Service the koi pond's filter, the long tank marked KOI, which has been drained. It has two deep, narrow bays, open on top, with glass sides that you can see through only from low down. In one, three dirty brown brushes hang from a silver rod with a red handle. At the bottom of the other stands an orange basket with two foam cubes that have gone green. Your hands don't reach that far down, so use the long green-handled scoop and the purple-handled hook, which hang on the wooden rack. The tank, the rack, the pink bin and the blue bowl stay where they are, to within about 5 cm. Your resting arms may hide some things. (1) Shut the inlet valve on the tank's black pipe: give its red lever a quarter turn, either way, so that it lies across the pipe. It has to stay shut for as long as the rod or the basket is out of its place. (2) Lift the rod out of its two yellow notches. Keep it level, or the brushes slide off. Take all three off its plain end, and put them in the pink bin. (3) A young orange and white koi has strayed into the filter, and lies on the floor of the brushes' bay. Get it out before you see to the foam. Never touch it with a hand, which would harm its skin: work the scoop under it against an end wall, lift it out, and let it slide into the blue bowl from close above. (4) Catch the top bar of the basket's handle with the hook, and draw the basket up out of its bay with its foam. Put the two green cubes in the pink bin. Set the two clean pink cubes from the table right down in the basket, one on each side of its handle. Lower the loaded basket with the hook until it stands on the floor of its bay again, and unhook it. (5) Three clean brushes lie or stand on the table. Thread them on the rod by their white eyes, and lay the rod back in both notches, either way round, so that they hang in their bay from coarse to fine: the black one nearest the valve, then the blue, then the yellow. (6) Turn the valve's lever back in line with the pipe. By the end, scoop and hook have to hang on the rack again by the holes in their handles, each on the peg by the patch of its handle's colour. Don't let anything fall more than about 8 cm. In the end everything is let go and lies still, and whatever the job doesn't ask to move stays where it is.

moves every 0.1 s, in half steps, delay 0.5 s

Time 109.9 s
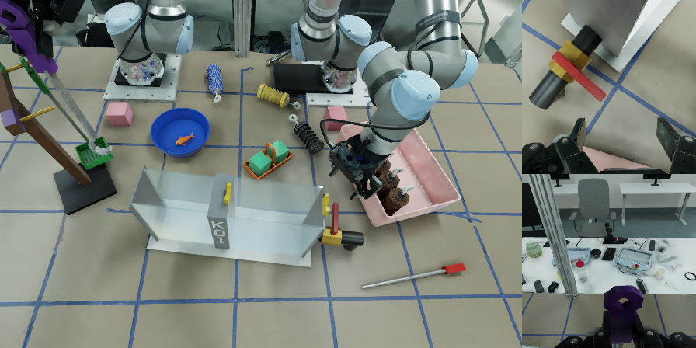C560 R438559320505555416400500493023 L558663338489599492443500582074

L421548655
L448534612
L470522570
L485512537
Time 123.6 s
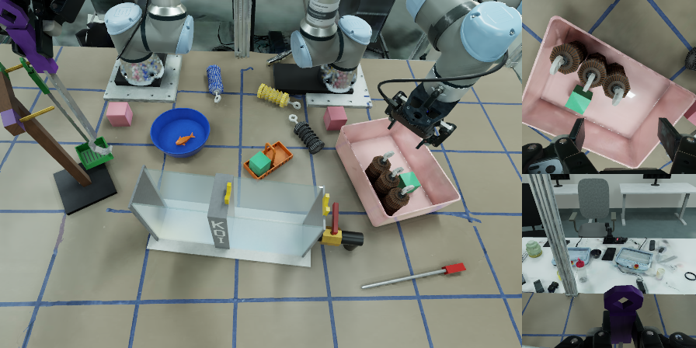C560 R438559320505555416400500493023 L599637356510599510429500571076

L230620510
L279598516
L251612541
L318582539
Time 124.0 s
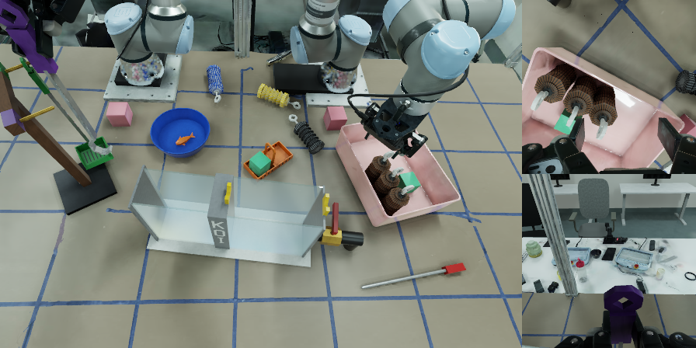C560 R438559320505555416400500493023 L579646351510599509429500571076

L298594559
L294598577
L299596586
L333582580
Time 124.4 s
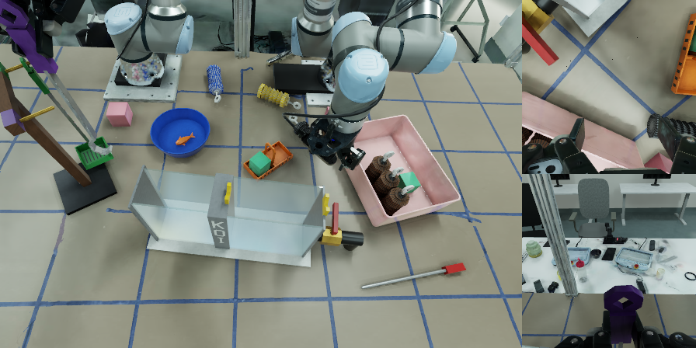C560 R438559320505555416400500493023 L550658351510599509429500571076

L385558560
L431536539
L464520523
L483510512
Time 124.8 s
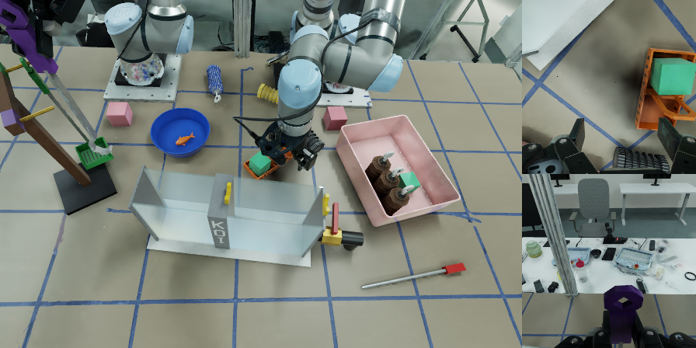C560 R438559320505555416400500493023 L526669358510599509429500571076

L494504506
hold
L506498498
L507498495
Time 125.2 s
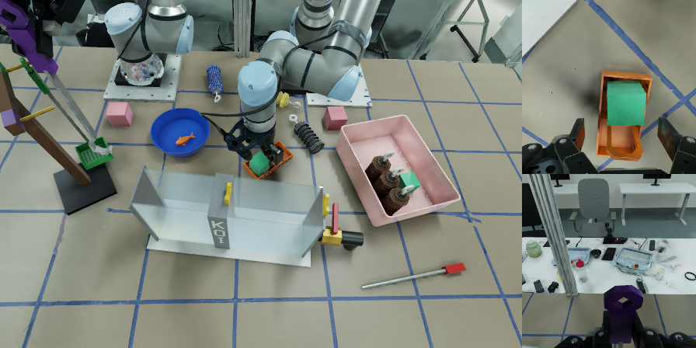C560 R438559320505555416400500493023 L512676365510599509429500571076

L507498495
L507498495
L505498496
L505498496
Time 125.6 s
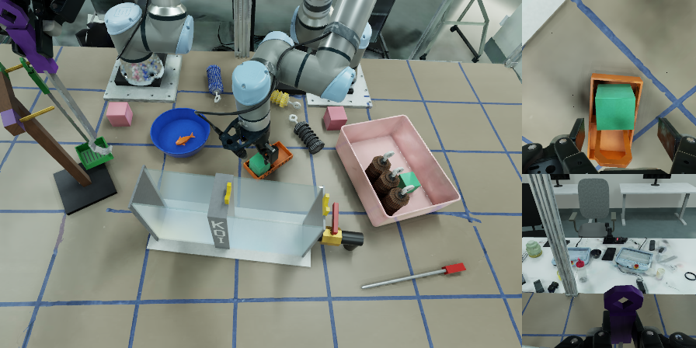C560 R438559320505555416400500493023 L511677366510599510429500571076

L503496497
L503496497
hold
hold
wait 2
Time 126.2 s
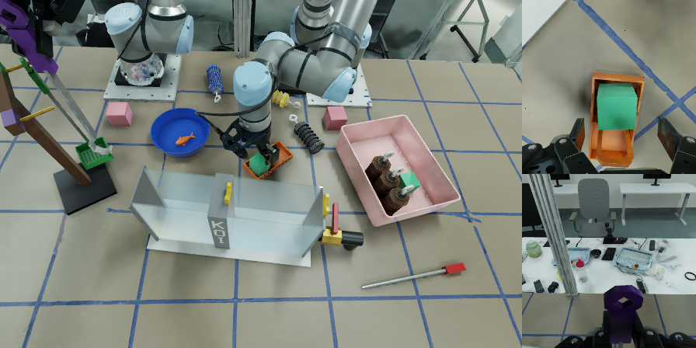C560 R438559320505555416400500493023 L511677366510599510429500571076

hold
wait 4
L501514502
L501526504
L502530506
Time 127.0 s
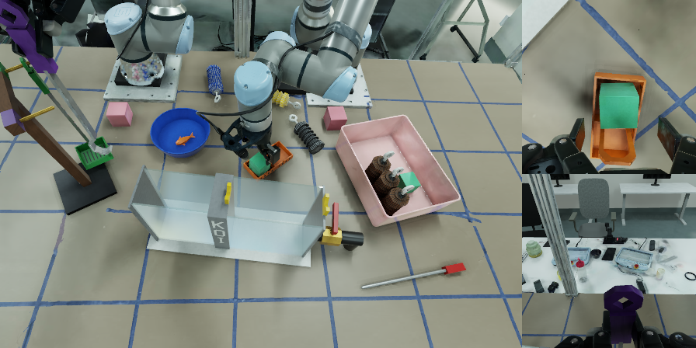C560 R438559320505555416400500493023 L512676366510599509429500571076

L505540507
L505544507
L505546507
L505550507
L506552506
L506544506
L506544506
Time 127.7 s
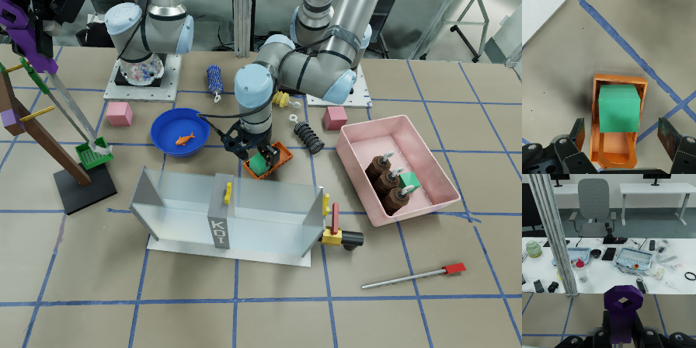C560 R438559320505555416400500493023 L512680366510599509429500571076

L506544506
L506534504502500499460
L503526503502500499460
L503516503500500500460
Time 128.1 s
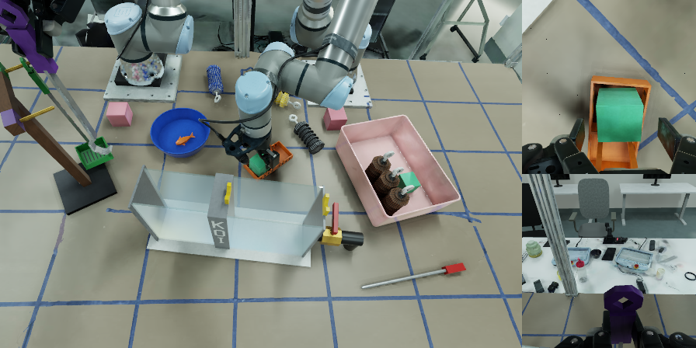C560 R438559320505555416400500493023 L512685367510599509429500571076

L503510501
L503508501500500500460
L503506501500500500460
L503506501502500499460
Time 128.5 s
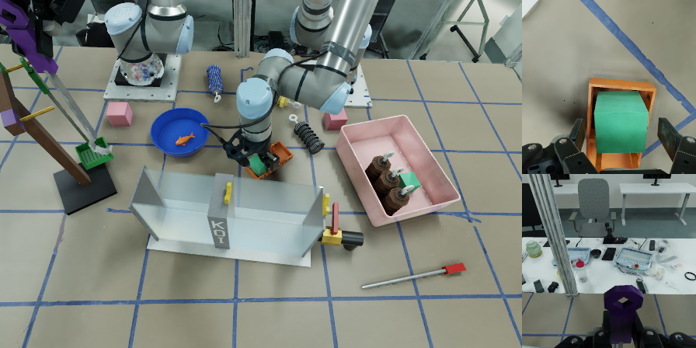C560 R438559320505555416400500493023 L513689367510599509429500571075

L503504501502500499460
L503504501
L503504501
L501504502
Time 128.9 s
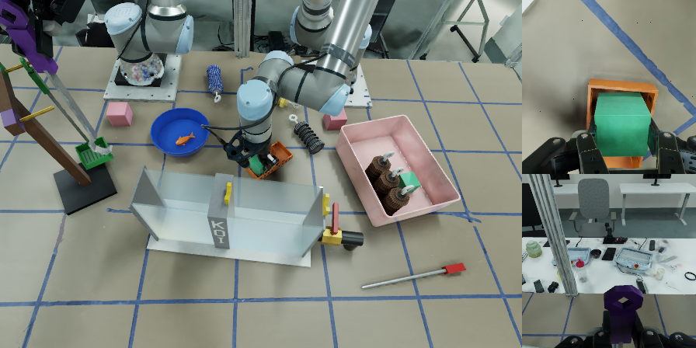C560 R438559320505555416400500493023 L513690367510599509429500571048

L501504502
L501490502
L501474502
L501438502
L500402500
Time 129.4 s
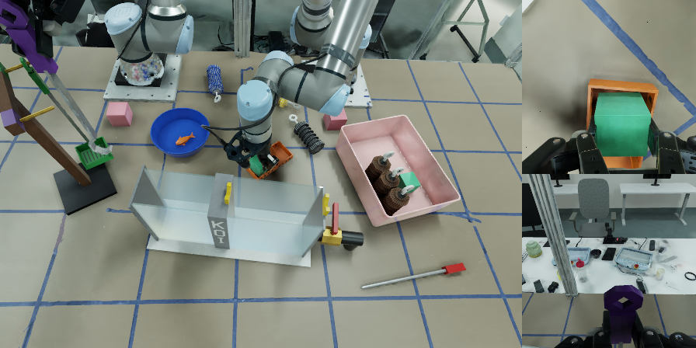C560 R438559320505555416400500493023 L513690367510599510429500571048

L500374500
L500354500
L500356500
L501362502
L501388502
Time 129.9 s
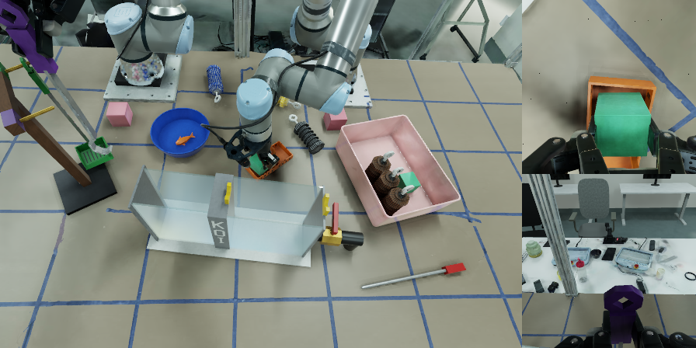C560 R438559320505555416400500493023 L513686367510599510429500571048

L501410502
L500440500
L500464500
L500480500
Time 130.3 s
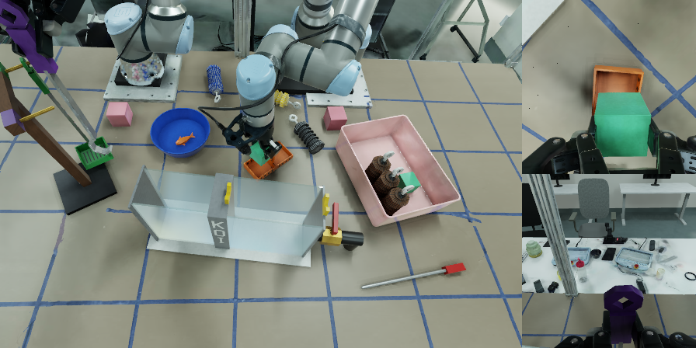C560 R438559320505555416400500493023 L513669367510599510429500571048

L500490500
L500494500
hold
hold
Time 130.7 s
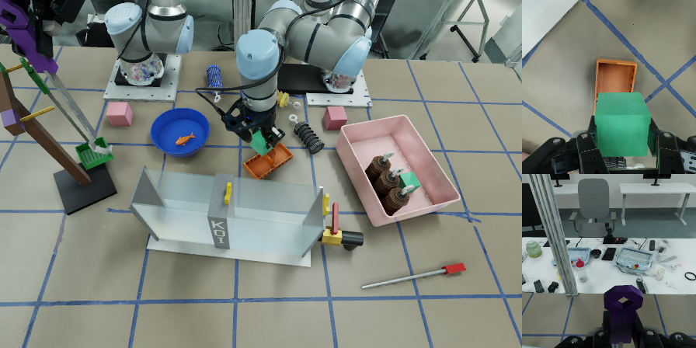C560 R438559320505555416400500493023 L513659367510599510429500571048

hold
L518496498500494500490
L568488493500480500490
L639478491500460500490
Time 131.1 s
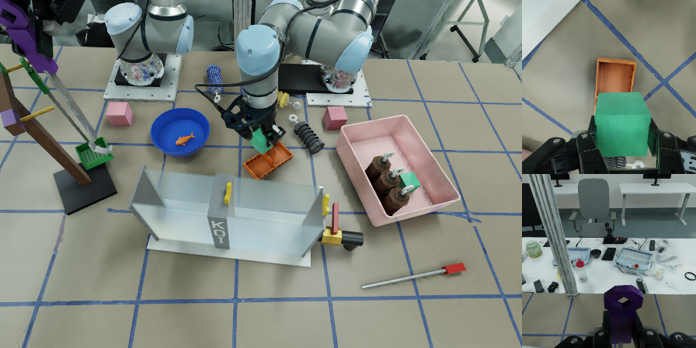C560 R438559320505555416400500493023 L513658367510599510429500571048

L712468499500436500490
L772464519500416500490
L724472523500430500490
L739476547500420500490
L733482572500416500490
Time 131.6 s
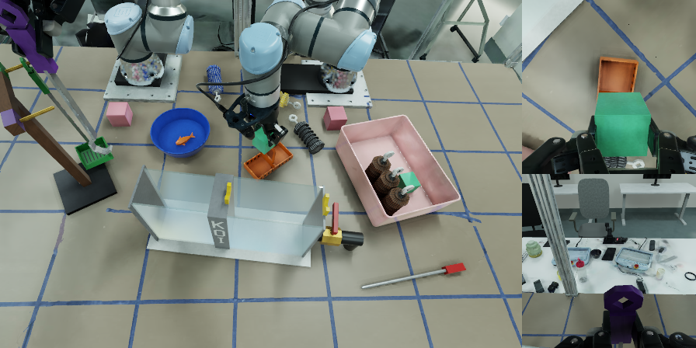C560 R438559320505555416400500493023 L520656366509599510424500565048

L729488591500412500490
L704494598500416500490
L655500585500432500490
L600504562500454500490
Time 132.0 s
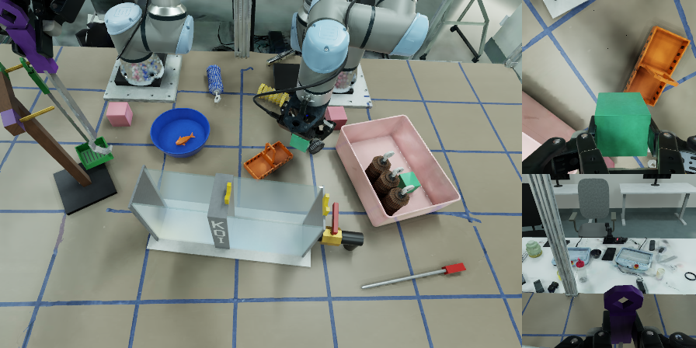C560 R438559320505555416400500493023 L546652368506599512409500542048

L558504539500472500490
L529504522503486501490
L512504511503494501490
L506504504
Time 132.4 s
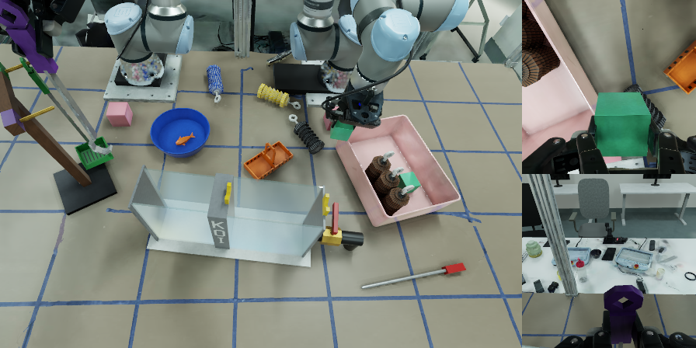C560 R438559320505555416400500493023 L573650377502599513400501509048

L501504504
hold
hold
hold
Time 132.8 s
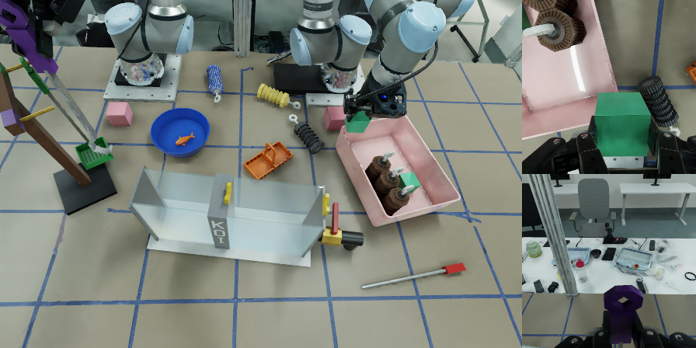C560 R438559320505555416400500493023 L580650382500599514400501497048

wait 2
L510514499500496500490
L538544493500488500490
L577584490500476500490
L617628495500462500490
L649662507500452500490
L662680528500446500490
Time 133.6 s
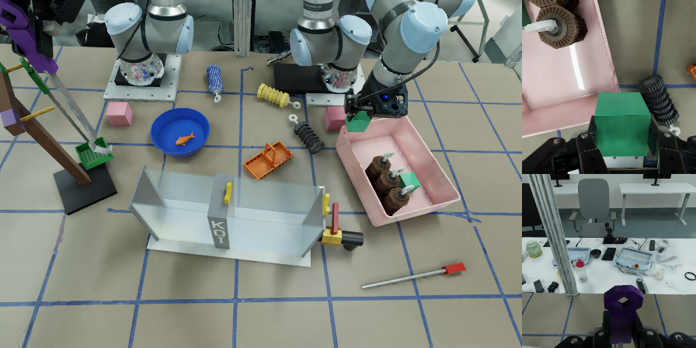C560 R438559320505555416400500493023 L580651382500599514400500497048

L658680546499444498490
L637660558499448498490
L604624554499458498490
L568582542500472500490
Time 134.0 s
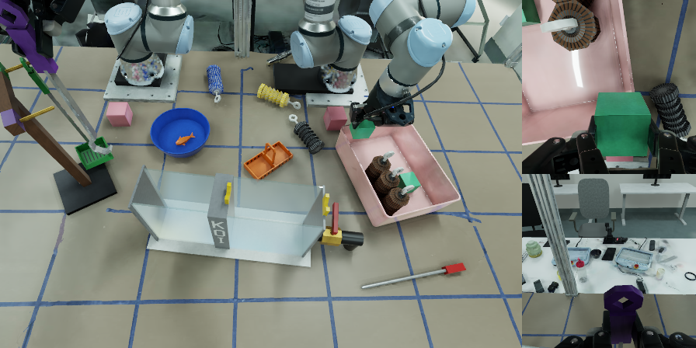C560 R438559320505555416400500493023 L592664381498599514401500483048

L539548527500484500490
L520524514500492500490
L510510505
L504504501
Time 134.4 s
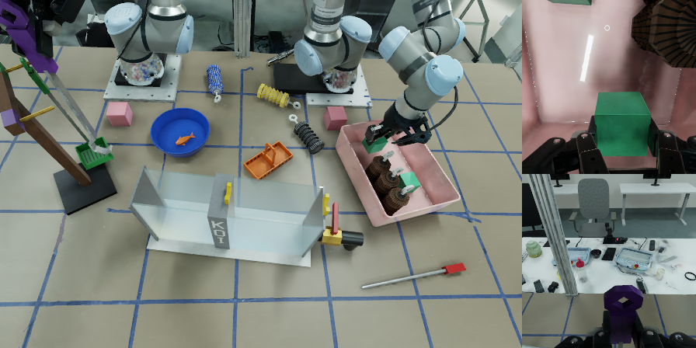C560 R438559320505555416400500493023 L608683386495599514407500464048

hold
hold
hold
L502500499499500498515
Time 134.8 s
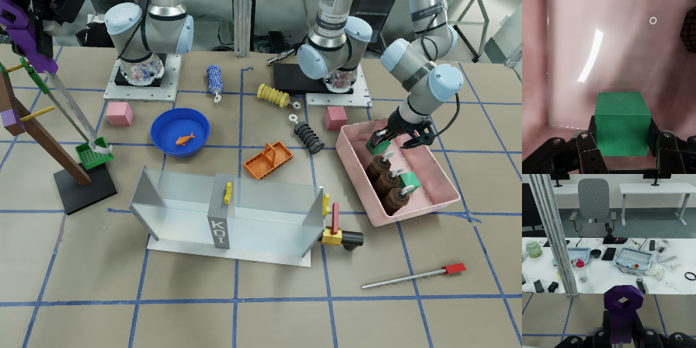C560 R438559320505555416400500493023 L612688390494599513409500458048

L500500500500500500516
L500500500500500500515
L500500500500500500516
L500500500500500500512
hold
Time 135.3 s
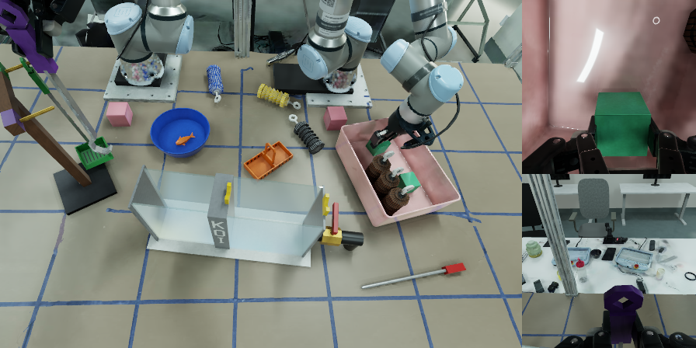C560 R438559320505555416400500493023 L613688390494599513409500458048

hold
hold
hold
hold
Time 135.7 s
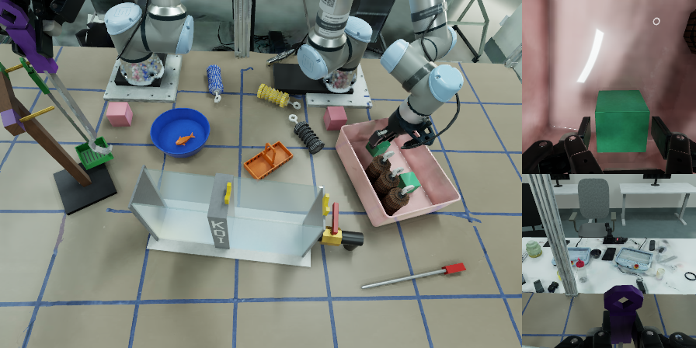C560 R438559320505555416400500493023 L613688389494599513409500458064

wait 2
L500482500
L500466500
L500426500500500500512
L502392499500500500512
L498374501500502500512
L495366504503504501512
L482382515510516503500
L470398523517526505500
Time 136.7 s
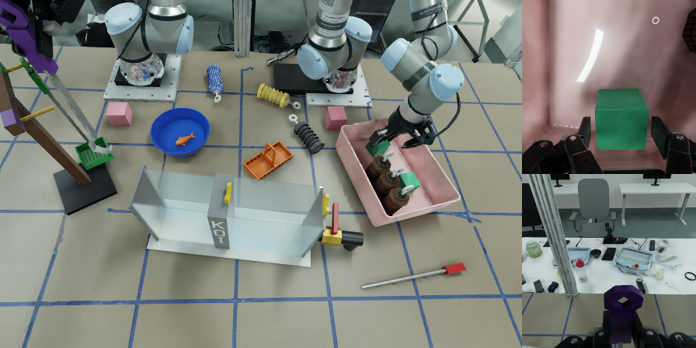C560 R438559320505555416400500493023 L613686390494599513409500458064

L459418529523534505500
L453434534525540506500
L458450530524536507500
L463462528521532505500
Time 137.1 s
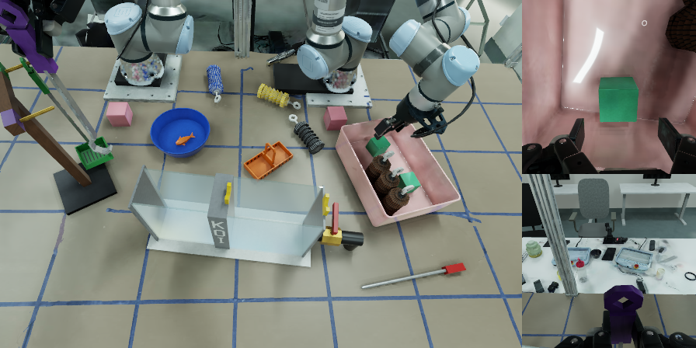C560 R438559320505555416400500493023 L612672390494599514409500459076

L475474519514522504500
L485484512509514501500
L491490505504508501500
L496494501
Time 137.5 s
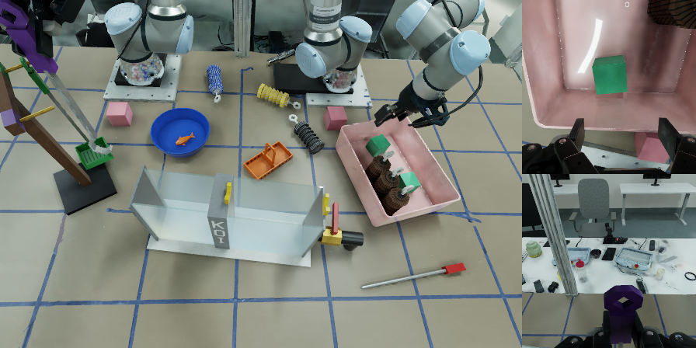C560 R438559320505555416400500493023 L607662394495597525404501474076

hold
hold
hold
hold
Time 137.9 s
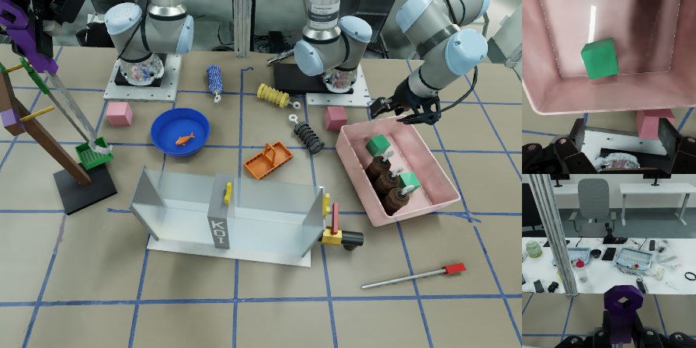C560 R438559320505555416400500493023 L605660396495595530402501481076

L465524516503504501500
L393578559508512504500
L329630611514520504500
L346618603512518504500
L355612611511518502500
L403576581509512501500
L439548555504508501500
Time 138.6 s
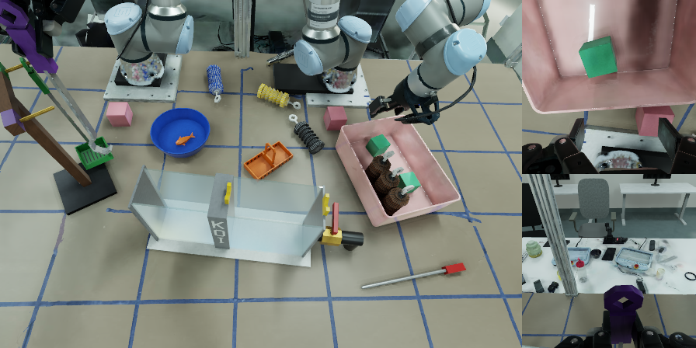C560 R438559320505555416400500493023 L602661396496595531402501483076

L467528533
L484514516
L492508507
L497504503
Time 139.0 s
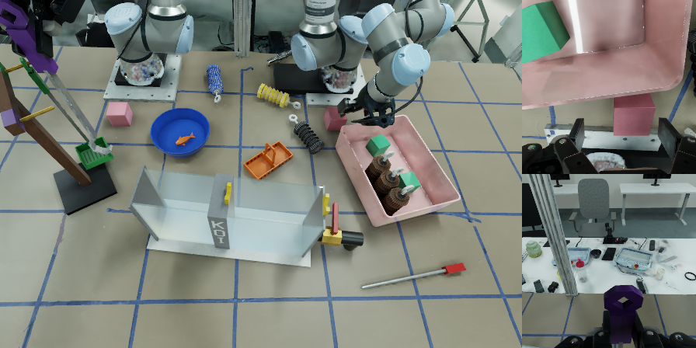C560 R438559320505555416400500493023 L584675409497593536400500491076

hold
hold
hold
L500512506500496500505
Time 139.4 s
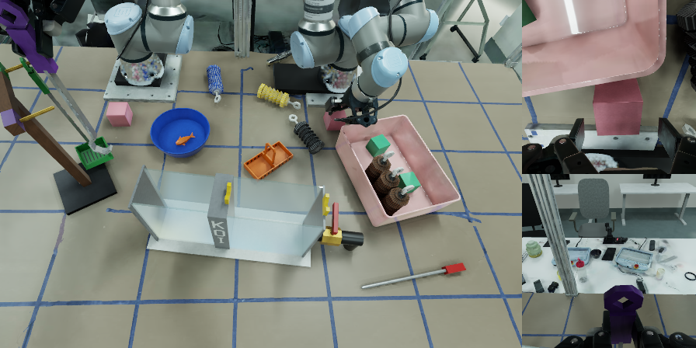C560 R438559320505555416400500493023 L580678413498593537400500493076

L501522510500496500505
L503528514500494500505
L502536516500494500505
L502540518
L502538516
L500540517
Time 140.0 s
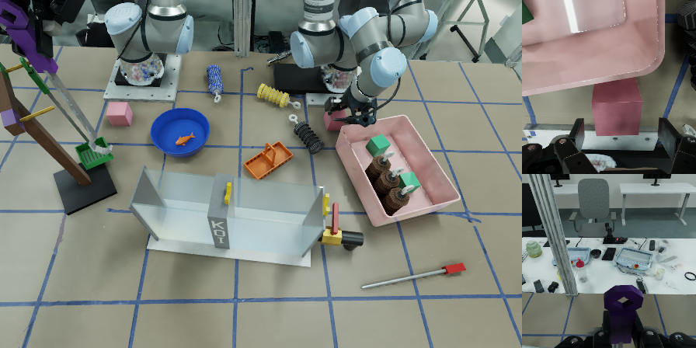C560 R438559320505555416400500493023 L580679413498593537400500492076

L500542517
L499538515
L500538517
L500538517
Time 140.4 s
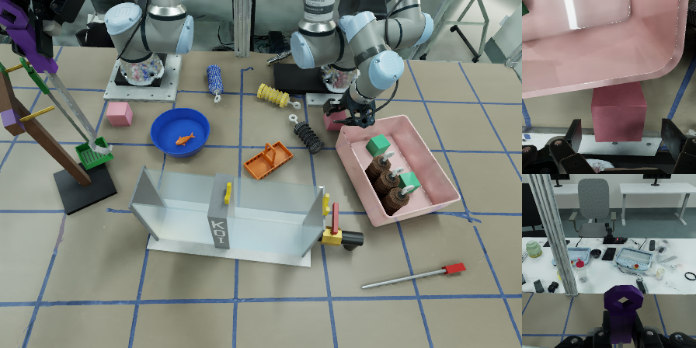C560 R438559320505555416400500493023 L580683415497593537400500490081

L500530513500500500460
L500522511500500500460
L500512506500500500460
L501506504
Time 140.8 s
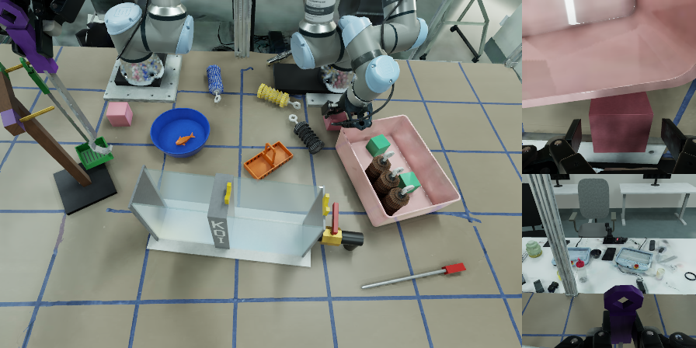C560 R438559320505555416400500493023 L580688417497593537401500490081

L501504502500500500460
L501502502500500500460
L501502502502500499460
L501502502502500499460
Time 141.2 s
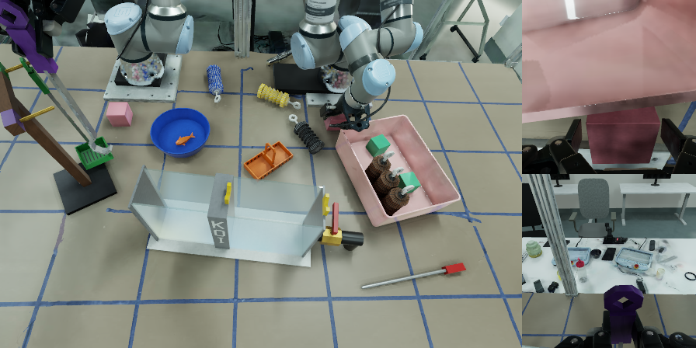C560 R438559320505555416400500493023 L580691418497593537401500490067

hold
hold
hold
hold
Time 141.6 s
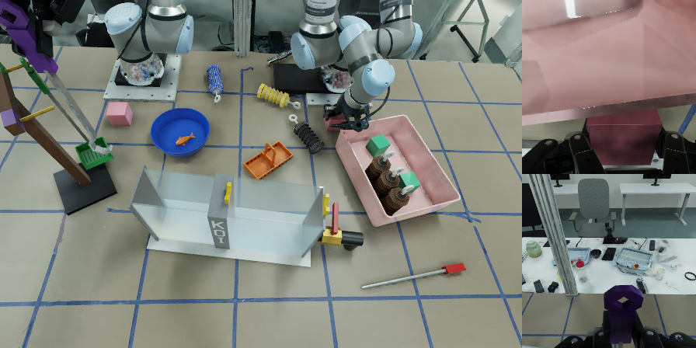C560 R438559320505555416400500493023 L580691418497593537401500490058

L500482500
L500464500
L491436493500504500490
L481412483500508500490
L456402465500518500490
L430398446500528500490
L408398431500538500490
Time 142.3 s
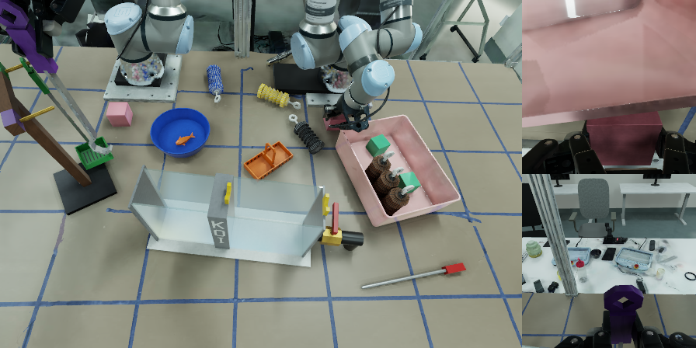C560 R438559320505555416400500493023 L580690419497593537401501490058

L393398419500544500490
L383398414500548500490
L378398412500550500490
L404422432500538500490
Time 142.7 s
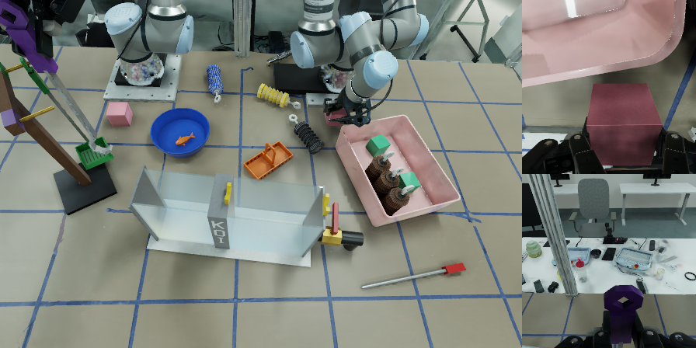C560 R438559320505555416400500493023 L577680416499593538400501495058

L403424430500538500490
L401422429500540500490
L394414421500544500490
L385406413500548500490
